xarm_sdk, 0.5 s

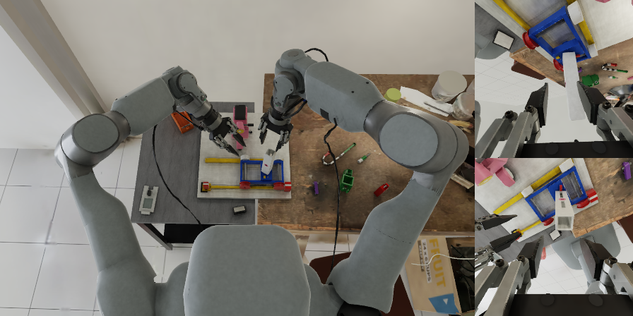R 464 -78 253, -22 13 -97, -51 -86 0, 49. L 488 12 177, -37 -61 -70, 86 -51 0, 36. Camera -7 4 1229, 40 2 -91, 1 -100 -1
right.set_servo_cartesian([464.4, -78.4, 253.2, 180.0, 15.1, -30.8])
right.set_gripper_position(412)
left.set_servo_cartesian([487.7, 11.6, 176.5, -179.7, 45.7, 59.6])
left.set_gripper_position(303)

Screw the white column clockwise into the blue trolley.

right.set_servo_cartesian([466.5, -85.7, 221.1, 180.6, 15.3, -30.9])
right.set_gripper_position(424)
left.set_gripper_position(309)
